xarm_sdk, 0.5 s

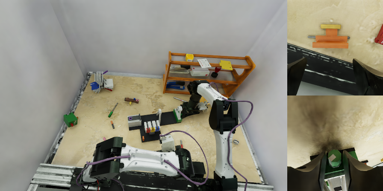R 401 -174 17, -24 12 -96, -95 -25 21, 31. L 79 -49 92, 48 16 -87, 30 -95 0, 88. Camera -83 53 819, 62 4 -79, 8 -100 2
right.set_servo_cartesian([400.9, -174.3, 17.0, 167.6, 9.7, -77.5])
right.set_gripper_position(302)
left.set_servo_cartesian([79.1, -48.8, 92.3, -179.7, -30.1, 17.6])
left.set_gripper_position(847)

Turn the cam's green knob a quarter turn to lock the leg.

right.set_servo_cartesian([401.3, -178.7, 44.9, 167.2, 10.3, -77.5])
right.set_gripper_position(310)
left.set_gripper_position(850)
